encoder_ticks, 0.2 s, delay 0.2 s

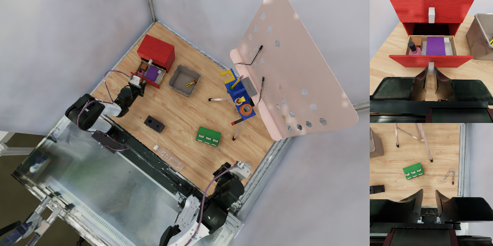R joints -4 53 76 -65 -4 -3, 221 -313 286, 74 1 -67, 1 -100 0, 34. L joints 0 91 13 61 -11 -4, 354 336 48, 94 19 -29, 20 -98 1, 14. Camera 170 -107 1087, 13 8 -99, 60 -80 1
1997,2650,2915,1306,1998,2010,34,2044,3078,2194,2742,1921,2006,14

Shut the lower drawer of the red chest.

1997,2650,2915,1306,1998,2010,34,2051,3126,2246,2743,1926,2012,0
